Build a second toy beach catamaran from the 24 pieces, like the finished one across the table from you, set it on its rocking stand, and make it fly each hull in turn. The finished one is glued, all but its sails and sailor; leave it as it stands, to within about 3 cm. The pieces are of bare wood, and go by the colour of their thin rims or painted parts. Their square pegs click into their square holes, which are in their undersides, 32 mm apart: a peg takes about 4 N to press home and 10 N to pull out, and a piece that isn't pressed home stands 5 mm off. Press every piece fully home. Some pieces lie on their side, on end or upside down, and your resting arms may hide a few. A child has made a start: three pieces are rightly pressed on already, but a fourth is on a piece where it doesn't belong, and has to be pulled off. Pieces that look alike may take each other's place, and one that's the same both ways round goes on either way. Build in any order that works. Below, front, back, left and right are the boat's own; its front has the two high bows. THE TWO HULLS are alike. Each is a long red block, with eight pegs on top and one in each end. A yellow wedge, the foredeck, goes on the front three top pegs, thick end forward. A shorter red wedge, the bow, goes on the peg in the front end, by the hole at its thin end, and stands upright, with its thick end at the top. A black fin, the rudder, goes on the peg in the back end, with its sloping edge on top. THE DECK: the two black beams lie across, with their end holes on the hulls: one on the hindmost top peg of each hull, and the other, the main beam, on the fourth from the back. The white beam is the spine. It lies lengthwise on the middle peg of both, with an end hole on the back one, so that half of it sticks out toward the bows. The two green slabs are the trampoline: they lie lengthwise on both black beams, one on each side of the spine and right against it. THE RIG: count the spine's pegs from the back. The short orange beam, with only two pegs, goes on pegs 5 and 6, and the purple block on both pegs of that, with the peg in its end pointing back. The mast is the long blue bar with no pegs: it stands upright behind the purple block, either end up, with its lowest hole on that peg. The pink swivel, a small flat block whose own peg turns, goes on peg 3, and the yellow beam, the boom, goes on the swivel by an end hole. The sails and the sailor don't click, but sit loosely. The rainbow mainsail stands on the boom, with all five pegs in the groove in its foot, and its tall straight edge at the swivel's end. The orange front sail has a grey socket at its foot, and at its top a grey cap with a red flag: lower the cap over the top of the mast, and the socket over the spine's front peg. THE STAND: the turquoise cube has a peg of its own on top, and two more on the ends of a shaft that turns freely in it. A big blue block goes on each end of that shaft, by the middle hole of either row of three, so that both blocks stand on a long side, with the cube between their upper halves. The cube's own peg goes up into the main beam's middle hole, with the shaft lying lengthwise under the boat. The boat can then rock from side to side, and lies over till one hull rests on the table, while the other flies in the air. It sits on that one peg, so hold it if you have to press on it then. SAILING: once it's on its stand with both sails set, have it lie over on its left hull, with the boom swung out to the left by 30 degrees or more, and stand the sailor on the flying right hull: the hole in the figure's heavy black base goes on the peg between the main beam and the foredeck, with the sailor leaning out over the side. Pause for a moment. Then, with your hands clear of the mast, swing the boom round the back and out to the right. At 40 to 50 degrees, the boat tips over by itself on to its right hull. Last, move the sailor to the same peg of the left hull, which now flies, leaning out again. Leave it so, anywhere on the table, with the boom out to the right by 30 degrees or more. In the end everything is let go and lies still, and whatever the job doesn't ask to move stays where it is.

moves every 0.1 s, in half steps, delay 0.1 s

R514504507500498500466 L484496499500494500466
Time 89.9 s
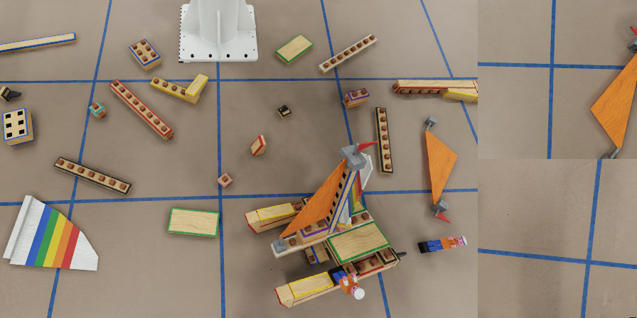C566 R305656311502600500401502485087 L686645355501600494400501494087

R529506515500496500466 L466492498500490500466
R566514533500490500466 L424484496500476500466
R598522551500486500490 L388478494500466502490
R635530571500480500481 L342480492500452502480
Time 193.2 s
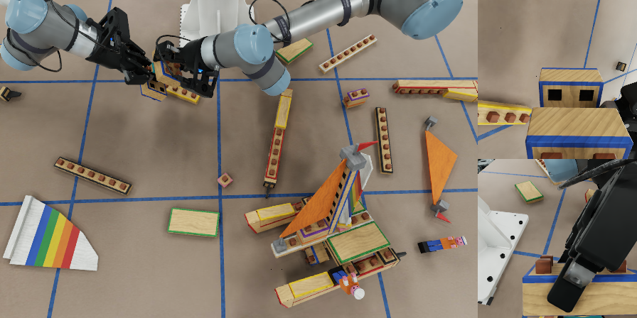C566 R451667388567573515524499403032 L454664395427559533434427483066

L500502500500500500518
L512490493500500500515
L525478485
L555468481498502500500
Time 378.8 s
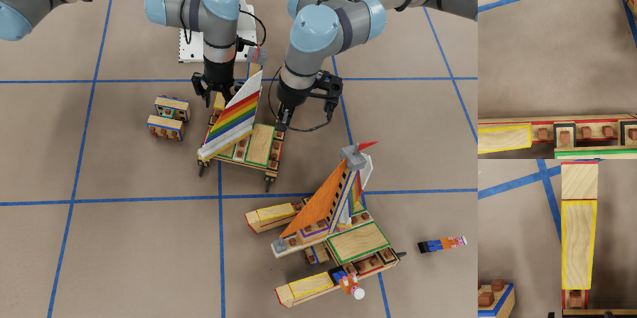C566 R491684373496598482597500477050 L534674356500600499476499403047

L494502502
L496500500
hold
hold
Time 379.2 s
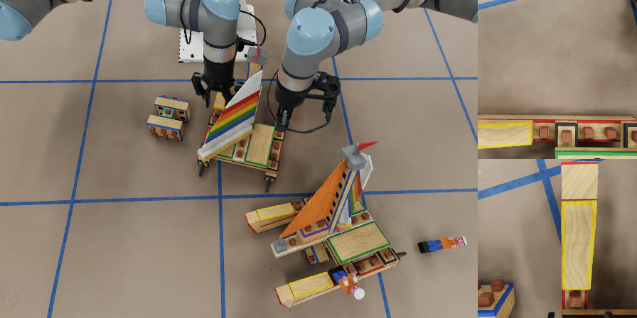C566 R491684373496598482597500477050 L534675357500600500478500402047

hold
hold
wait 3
R500512502 L506512498500502500484
R500526504 L510526498500502500484
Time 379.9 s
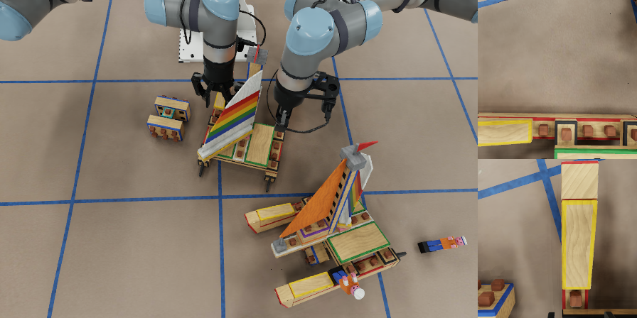C566 R491684373496598482597500477050 L533675357500600500478500402047

R502546506 L516546497500500500484
R500566506 L520564497
R500576504 L516574499
R500580500 L514580501
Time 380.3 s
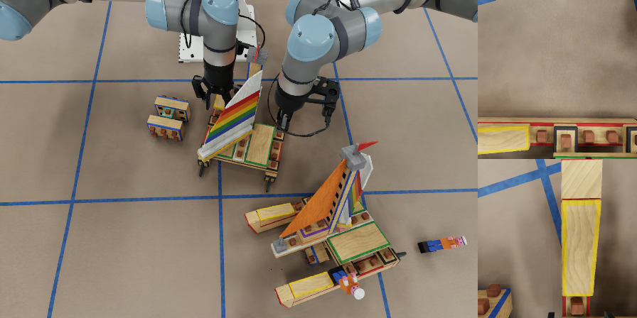C566 R491689373496598482597500477050 L535680356499600500478500403031

R498570498 L510570500
R498558498 L506558502
R498540498 L504540502
R500526500 L504526502
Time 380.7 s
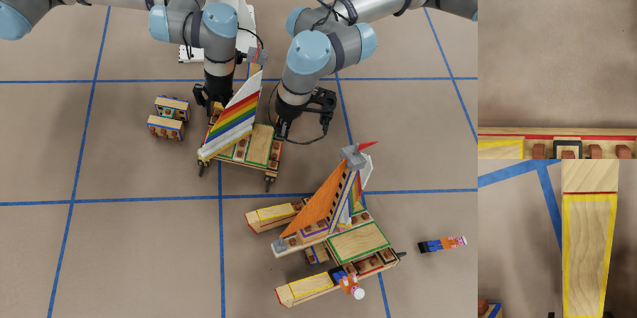C566 R491697373496598482597500477050 L535688356499600500478500402031

R500514500 L504516502
R500508502 L504510502
R500506502 L502506500
R500504502 L502502500
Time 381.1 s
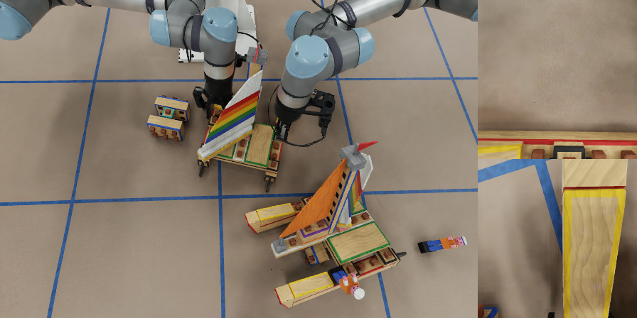C566 R490699373496598482597500477050 L536690356500600500478500402031

R500504502
hold
hold
hold
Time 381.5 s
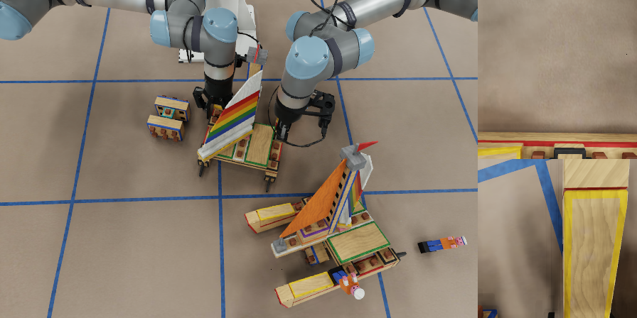C566 R490699373496598482597500477050 L536690356500600500478500402031

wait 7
R500500500500498500460 L500500500500500500469
R500500500500498500460 L500500500500500500469
R500498500500498500460 L500500500500500500469
hold
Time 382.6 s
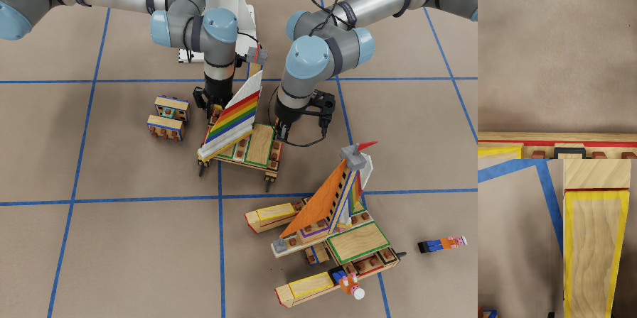C566 R490699373496598482598500478036 L536690356500600500478500402018

R502498500500500500465 L500500500500500500482
R500498500500500500468 L500500500500500500486
R500488500500500500468 L500488500500500500486
R502478500500500500468 L500478500500500500486
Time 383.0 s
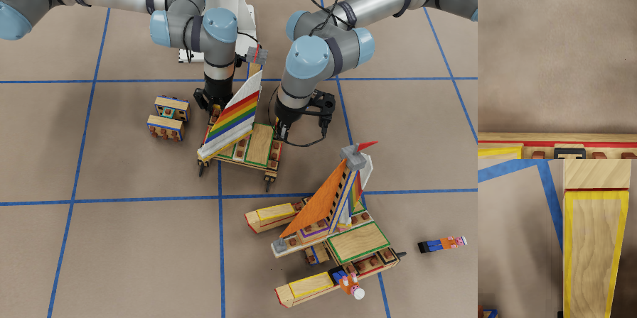C566 R490699373496598482598500478032 L536690356500600500478500402014

R502454500 L500454500
R502434500 L500432500
R500404500 L500404498
R500380498 L500380498
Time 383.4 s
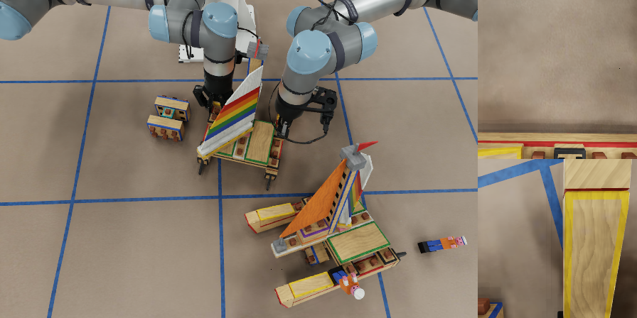C566 R490693373496598482598500478032 L536684356500600500478500402014

R492370500 L490370500
R484366501 L482366501
R456386506 L454386506
R429408511 L429408511
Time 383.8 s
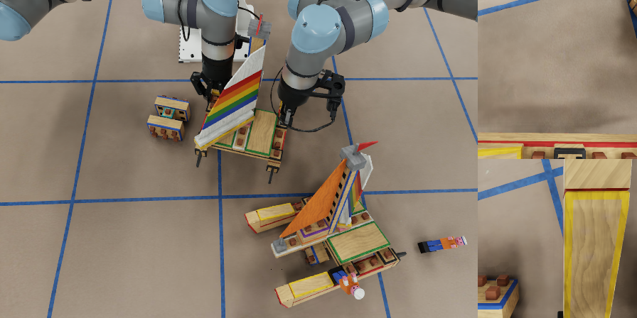C566 R488677373496598482598500478032 L534667356500600500478500402014

R397438515 L397438517
R373462518 L373462522
R355480521 L355480525
R345492522 L345492526
